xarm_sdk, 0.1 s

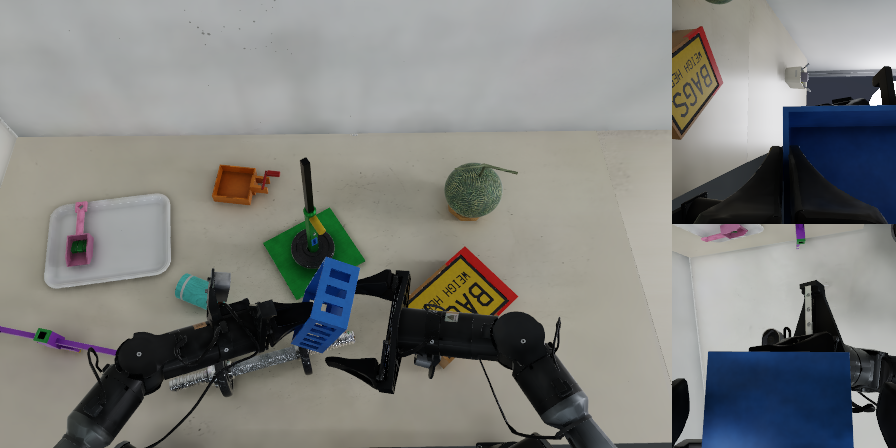R 179 -24 347, 19 95 -26, -97 22 11, 103. L 202 32 331, 34 -90 -26, 4 -26 96, 3. Camera -2 -7 1046, 43 -1 -90, -2 -100 0
right.set_servo_cartesian([179.2, -24.4, 347.4, 157.2, 73.3, -124.8])
right.set_gripper_position(840)
left.set_servo_cartesian([201.9, 31.6, 330.7, 105.1, -3.4, 20.0])
left.set_gripper_position(24)

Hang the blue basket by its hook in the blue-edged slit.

right.set_servo_cartesian([175.1, -35.1, 348.4, 158.2, 72.9, -124.3])
right.set_gripper_position(848)
left.set_servo_cartesian([201.9, 31.6, 330.7, 105.0, -3.4, 19.9])
left.set_gripper_position(0)
